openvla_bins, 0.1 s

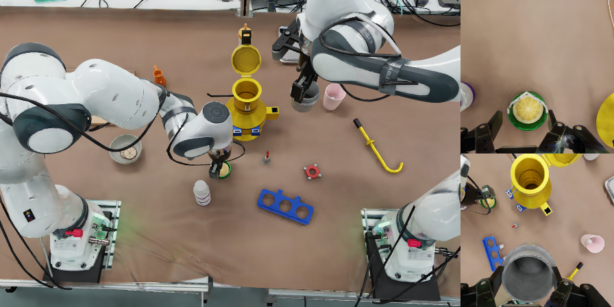R 209 -173 967, 2 44 90, 58 -74 35, 70. L -35 41 1218, -1 43 90, 28 -87 41, 67. Camera 1158, -1 -44 -90

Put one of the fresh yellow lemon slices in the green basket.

128 128 128 128 128 128 91 128 128 128 128 126 129 201
